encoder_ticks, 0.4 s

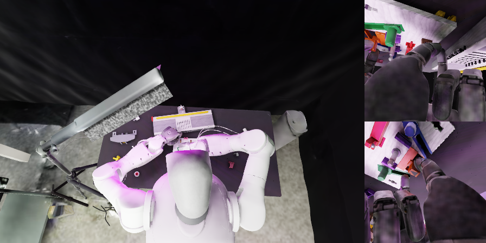R joints 104 -20 -46 100 -126 -9 5, 336 22 44, 24 0 -97, -5 -100 -2, 26, tips -44 -78 198, -43 -112 198, -26 -79 97, -5 -80 91, 14 -85 82. L joints 50 -46 14 92 -126 -6 -4, 441 62 37, 13 -35 -93, 89 -37 27, 0, tips -35 98 185, -37 105 187, -22 83 95, -3 85 90, 15 90 78. Camera 7 29 1301, 40 1 -91, 1 -100 -1
3234,1825,1529,3185,612,1951,2100,26,-44,-78,198,-43,-112,198,-26,-79,97,-5,-80,91,14,-85,82,2616,1528,2210,3090,612,1975,2003,0,-35,98,185,-37,105,187,-22,83,95,-3,85,90,15,90,78

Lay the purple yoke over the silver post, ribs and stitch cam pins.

3245,1820,1532,3199,616,1959,2100,29,-44,-78,197,-43,-112,198,-26,-79,97,-5,-80,91,14,-85,82,2616,1528,2210,3090,613,1975,2003,0,-35,98,185,-37,105,187,-22,83,95,-3,85,90,15,90,78
